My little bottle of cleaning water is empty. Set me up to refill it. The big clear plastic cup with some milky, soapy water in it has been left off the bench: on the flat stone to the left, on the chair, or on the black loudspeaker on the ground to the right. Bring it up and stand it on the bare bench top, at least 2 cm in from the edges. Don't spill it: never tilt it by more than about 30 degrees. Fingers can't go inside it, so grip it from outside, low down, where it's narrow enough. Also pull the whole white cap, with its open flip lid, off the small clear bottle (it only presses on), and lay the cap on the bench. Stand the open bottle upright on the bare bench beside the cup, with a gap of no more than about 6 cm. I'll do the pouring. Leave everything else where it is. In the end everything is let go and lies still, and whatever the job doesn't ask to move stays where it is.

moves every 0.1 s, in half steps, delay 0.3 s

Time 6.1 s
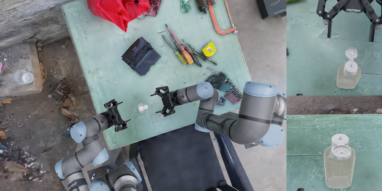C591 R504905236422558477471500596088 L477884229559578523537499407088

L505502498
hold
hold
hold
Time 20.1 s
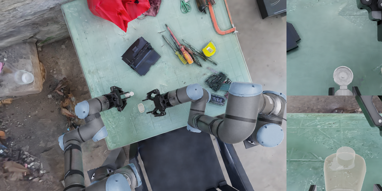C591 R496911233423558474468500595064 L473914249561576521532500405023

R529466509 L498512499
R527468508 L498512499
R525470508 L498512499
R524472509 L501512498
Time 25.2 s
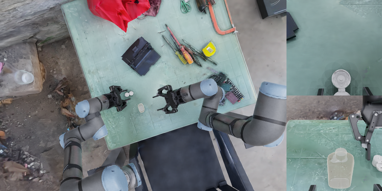C591 R508897237423558474468500595064 L472919249561577521532500405046

L492450499
L492454499
L492454499
L492454499
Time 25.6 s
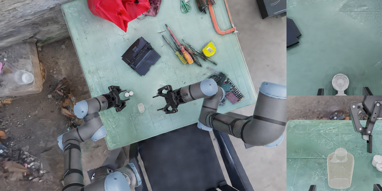C591 R508897237423558474468500595064 L471914249561577521532500405046

L494454500
L494464500
L496474499
L498484499
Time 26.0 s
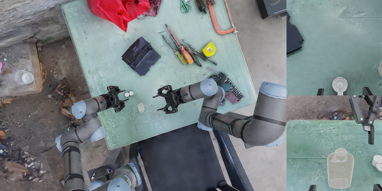C591 R508897237423558474468500595064 L471909248561577521532500405046

L498492499
L497494501
L497496501
hold
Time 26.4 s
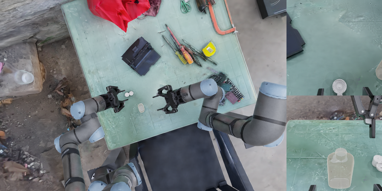C591 R508897237423558474468500595064 L470906248561577521532500405046

hold
hold
hold
hold
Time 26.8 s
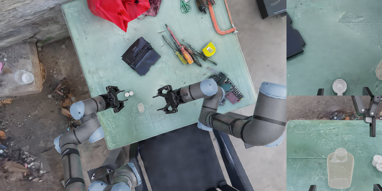C591 R508897237423558474468500595064 L470905248561577521532500405046

hold
L487504510500496500500
L449510536501486498500
L387520574503468499500
L311534611504448495500
L226550636507428494500
L264542610507438494500
L204556606509426493500
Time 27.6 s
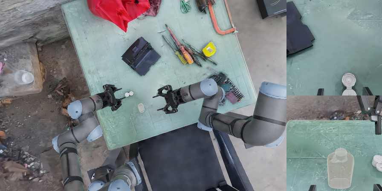C591 R508897237423558474468500595064 L464906252560576525538501407046

L276544569507446494500
L206560560509430493500
L273548538507448494500
L198568522509430493500
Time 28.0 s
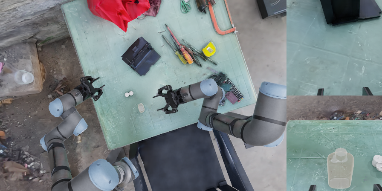C591 R508897237423558474468500595064 L434911267552574542562502421046

L265554508508446495500
L198574482511432494500
L268558479508448495500
L212576446511434494500
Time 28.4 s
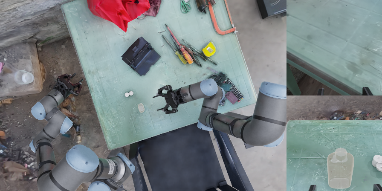C591 R508897237423558474468500595064 L402918273541571557580502440046

L281560451508450495500
L238576418513440494500
L306558431510454495500
L278570403513446494500
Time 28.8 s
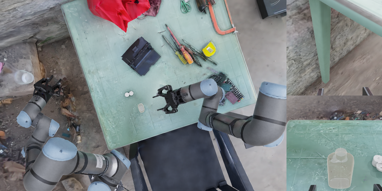C591 R508897237423558474468500595064 L370925271527568568592502462046

L277576383513444494500
L326562402510456495500
L342560400510460495500
L383546420508470497500
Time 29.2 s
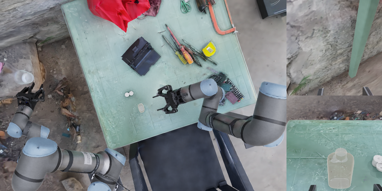C591 R508897237423558474468500595064 L342933262512564576599502483046

L421532444505480498500
L452522464503486499500
L476512480503492499500
L489508489
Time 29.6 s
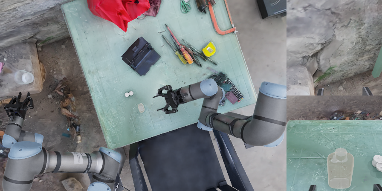C591 R508897237423558474468500595064 L321941249498561579600500502046

L495504496
hold
hold
hold
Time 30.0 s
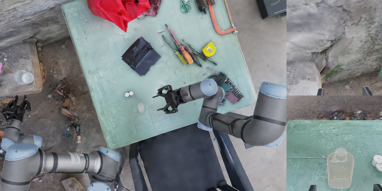C591 R508897237423558474468500595064 L318942247496560580600500505046

L495510502
L476536508497496501500
L447576514497488501500
L419624522496480500500
L399674529497472501500
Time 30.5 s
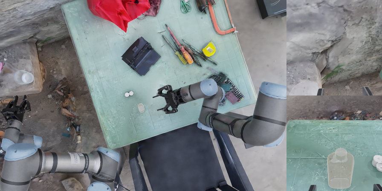C591 R508897237423558474468500595064 L317943247496560580600500506046

L393718532499464502500
L400750532501458503500
L429702524501466503500
L449712521505464504500
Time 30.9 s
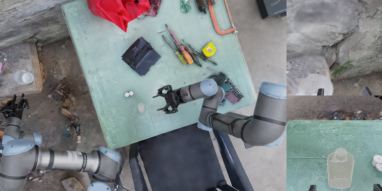C591 R508897237423558474468500595064 L308956249490561579599500513046

L471714514509464504500
L489722511511462504500
L507714505514462503500
L522686500514466503500
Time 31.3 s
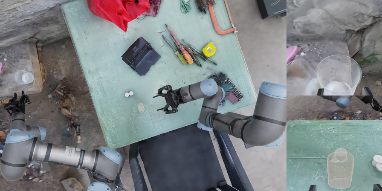C591 R508897237423558474468500595064 L298983252477560577596501528046

L525640497512474502500
L520592497508484501500
L513552499504490501500
L509526499
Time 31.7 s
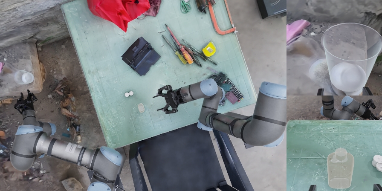C591 R508897237423558474468500595064 L298999252463555575590500544046

L504512501
L504506501
hold
hold
